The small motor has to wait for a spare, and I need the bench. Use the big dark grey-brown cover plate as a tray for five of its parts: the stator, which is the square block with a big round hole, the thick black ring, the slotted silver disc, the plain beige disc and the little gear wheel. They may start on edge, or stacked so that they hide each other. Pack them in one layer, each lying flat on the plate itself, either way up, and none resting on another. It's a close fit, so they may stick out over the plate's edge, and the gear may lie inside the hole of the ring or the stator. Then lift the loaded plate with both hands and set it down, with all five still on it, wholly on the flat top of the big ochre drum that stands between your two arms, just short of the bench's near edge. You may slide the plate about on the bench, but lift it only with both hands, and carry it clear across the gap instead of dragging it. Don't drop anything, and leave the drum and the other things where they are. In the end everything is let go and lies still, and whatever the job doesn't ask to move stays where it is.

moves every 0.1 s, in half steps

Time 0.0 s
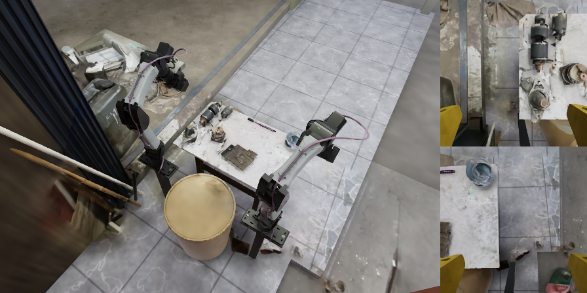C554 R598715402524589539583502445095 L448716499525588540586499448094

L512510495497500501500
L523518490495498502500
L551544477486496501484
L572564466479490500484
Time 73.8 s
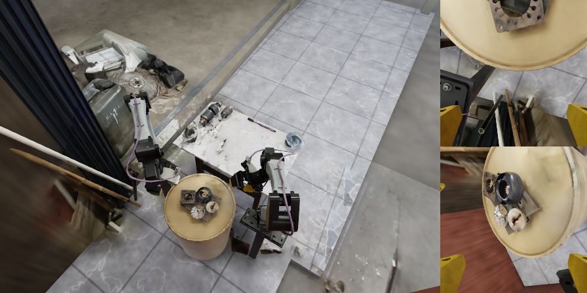C554 R520758382427568493566573517094 L437764390512599500478503402094

done
